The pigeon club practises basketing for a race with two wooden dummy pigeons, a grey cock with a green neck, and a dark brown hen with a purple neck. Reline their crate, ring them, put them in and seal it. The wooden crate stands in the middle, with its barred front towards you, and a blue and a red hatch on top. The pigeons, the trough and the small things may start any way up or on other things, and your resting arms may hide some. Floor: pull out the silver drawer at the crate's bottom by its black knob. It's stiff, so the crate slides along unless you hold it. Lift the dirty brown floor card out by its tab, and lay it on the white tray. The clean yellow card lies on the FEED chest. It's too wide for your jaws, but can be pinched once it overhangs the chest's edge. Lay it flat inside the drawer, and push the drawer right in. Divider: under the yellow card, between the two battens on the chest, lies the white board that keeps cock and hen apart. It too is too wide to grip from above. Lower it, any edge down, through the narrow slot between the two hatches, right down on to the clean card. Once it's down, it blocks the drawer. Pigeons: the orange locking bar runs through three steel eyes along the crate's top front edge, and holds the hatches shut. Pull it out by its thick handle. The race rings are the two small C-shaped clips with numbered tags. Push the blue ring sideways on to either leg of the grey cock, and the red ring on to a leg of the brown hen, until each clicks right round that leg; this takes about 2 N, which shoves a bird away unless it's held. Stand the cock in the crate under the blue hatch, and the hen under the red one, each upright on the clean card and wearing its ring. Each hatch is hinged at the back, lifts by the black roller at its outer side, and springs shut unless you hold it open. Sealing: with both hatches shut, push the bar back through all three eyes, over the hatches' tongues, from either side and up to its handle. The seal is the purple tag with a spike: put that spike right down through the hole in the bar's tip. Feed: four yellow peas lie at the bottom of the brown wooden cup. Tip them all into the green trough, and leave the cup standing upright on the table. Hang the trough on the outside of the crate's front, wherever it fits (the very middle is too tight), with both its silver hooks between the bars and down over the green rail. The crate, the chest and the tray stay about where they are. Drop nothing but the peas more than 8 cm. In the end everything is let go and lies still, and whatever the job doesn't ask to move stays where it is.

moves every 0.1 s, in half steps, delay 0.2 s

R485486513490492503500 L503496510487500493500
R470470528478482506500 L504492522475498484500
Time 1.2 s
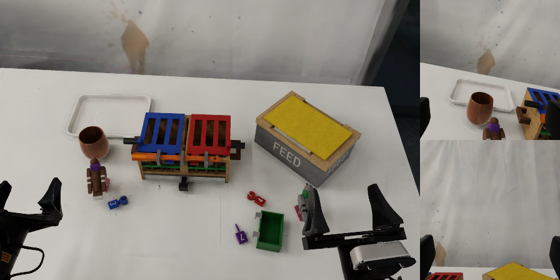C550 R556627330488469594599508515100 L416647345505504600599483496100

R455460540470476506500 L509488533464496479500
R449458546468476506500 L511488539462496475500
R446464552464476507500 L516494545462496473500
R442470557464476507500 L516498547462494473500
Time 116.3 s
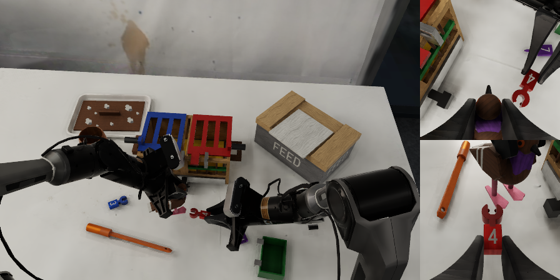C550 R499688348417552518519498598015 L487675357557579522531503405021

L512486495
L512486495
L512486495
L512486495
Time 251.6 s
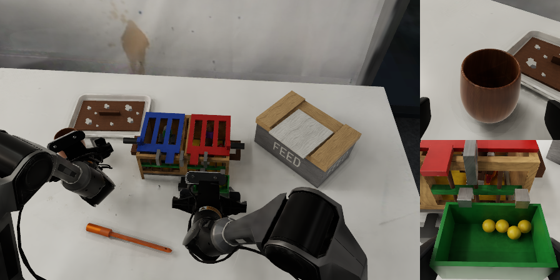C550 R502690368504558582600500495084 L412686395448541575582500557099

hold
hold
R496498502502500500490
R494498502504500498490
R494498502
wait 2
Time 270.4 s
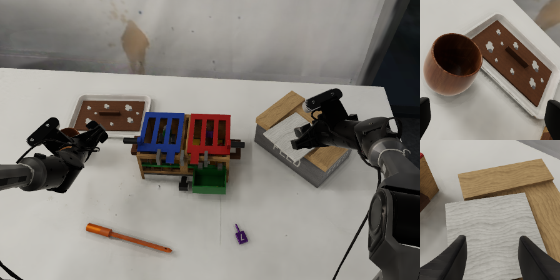C550 R558665394474568568589488545044 L422674393486560579574454549099

R503510468517502455500 L544452495494518454500
R504508472518500454500 L546446496494520454500
R502508472520496454500 L548444494492524454500
R500506472522494454500 L548442492491524457500
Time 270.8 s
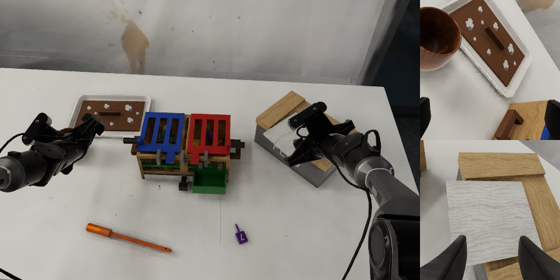C550 R557666388491567574583464543044 L427668392508564577563437546099

R500506472527492456500 L548442492489526457500
R500504472529490456500 L547440490487528459500
R496502474531486459500 L547442488485530463500
R492502475531484461500 L547442486485534465500
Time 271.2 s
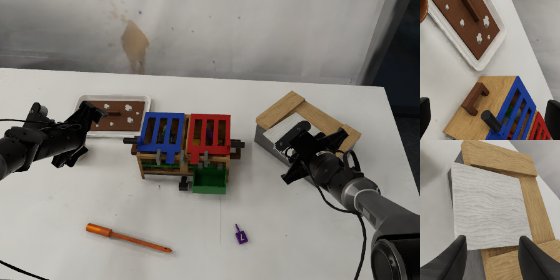C550 R556669383502559581569441542044 L434660392532563571551426543099

R488506481531480465500 L545448484481536467500
R487508487532480467500 L543456485480536471500
R487506493524484478500 L531472488482526479500
R486512505517486487500 L517486491489516489500
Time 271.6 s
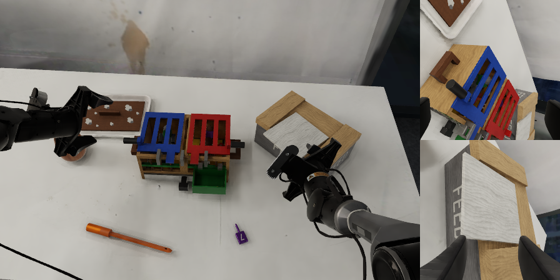C550 R555670379504545589551422537044 L441650391554560559544420540099

R487516515513488491500 L506496494494508494500
R487518517511488493500
R489518513510490495500
R493514511508492497500
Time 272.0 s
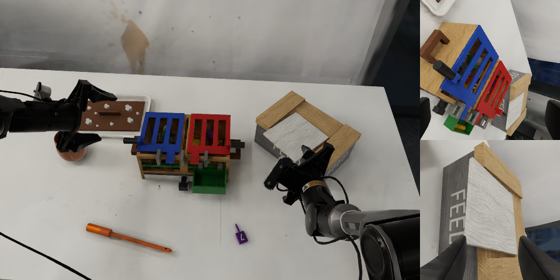C550 R553673381501539592543417535044 L443648389560560553543420541099

R495514508508494497500
R497512508508494497500
R495510508508494497500
R495508508508494497500
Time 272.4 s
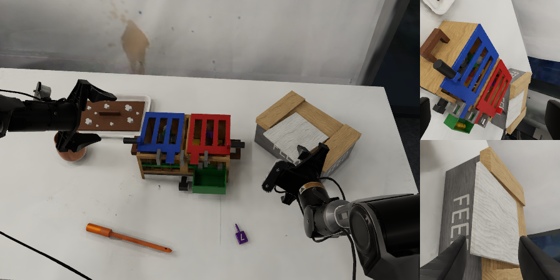C550 R552676383499536593540415534044 L443648389561560552543420541099

R496504504506496500500
hold
R498496500
R496496500
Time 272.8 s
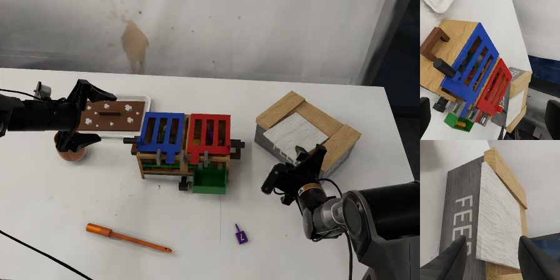C550 R552677384498535594538414533044 L443648389561560552543420541099

R496496500
hold
hold
hold
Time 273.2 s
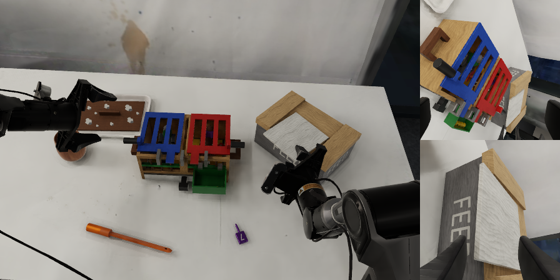C550 R552677384498534594538414532044 L443648389561560552543420541099

hold
hold
hold
R502502498
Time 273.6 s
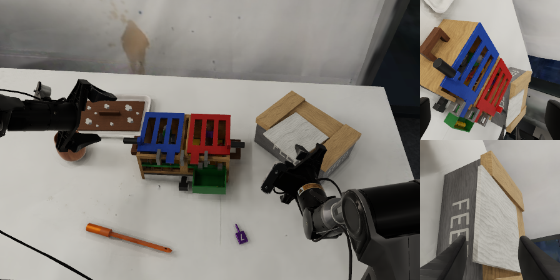C550 R552676384497533594539413532044 L443648389561560552543420541099

R502504498
hold
hold
hold
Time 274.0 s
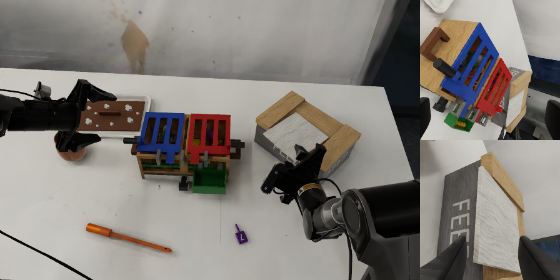C550 R551677384497533594538413532044 L443648389561560552543420541099

hold
R503506516
R504510532
R503508542
R499504544
R499502542
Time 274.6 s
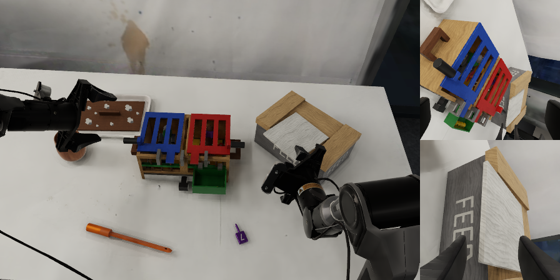C550 R552679387497534594538414533044 L443648389561560552543420541099

R497504542
R499492536
R498482528
R500468520
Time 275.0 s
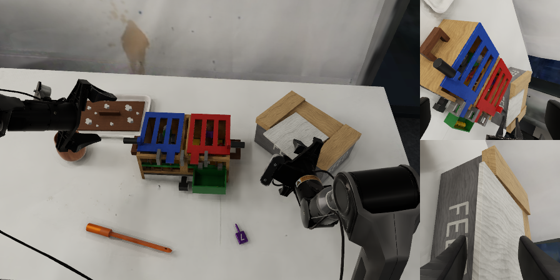C550 R552680393497533594538413532044 L443648389561560552543420541099

R501458512
R503448510
R503444512
R505444512
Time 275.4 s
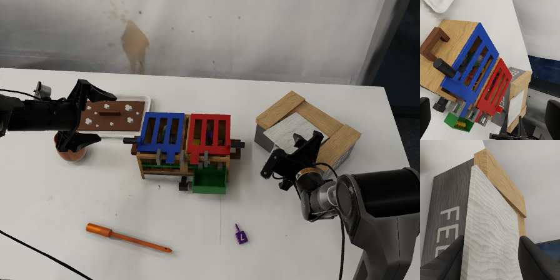C550 R553677394497535594539414533044 L443648389561560552543420541099

R505446512
R503460510
R501474508
R500480506504500498460
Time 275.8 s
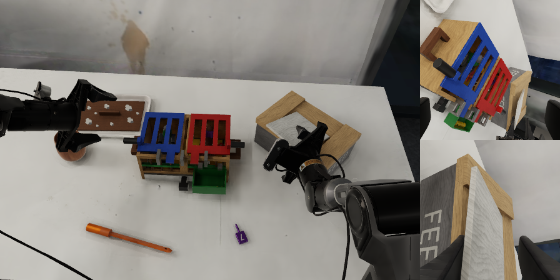C550 R553671395497535594539414533044 L443648389561560552543420541099

R500482506504500498460
R499482508504500500471
R500482506504500500491
R498494502500500502494
